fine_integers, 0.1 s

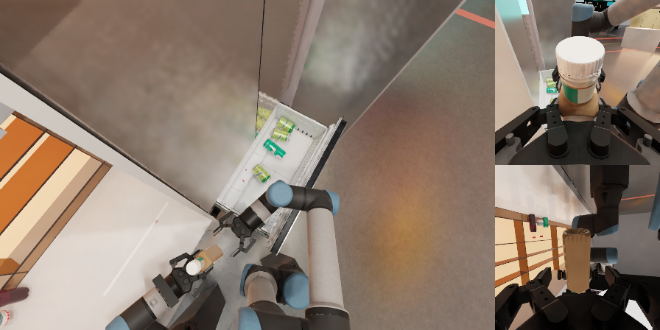R 264 -87 545, -24 97 -9, -97 -24 2, 85. L 246 -12 580, 22 -89 -39, -97 -24 2, 48. Camera 233 -170 1432, 27 -13 -95, -46 -89 0
26358,-8698,54470,-14540,11547,13501,8489,24627,-1198,58038,17159,-13195,11165,4785

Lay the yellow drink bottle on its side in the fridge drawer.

24951,-2640,53839,-14517,11550,13514,8488,24627,-1198,58038,17148,-13198,11161,3378
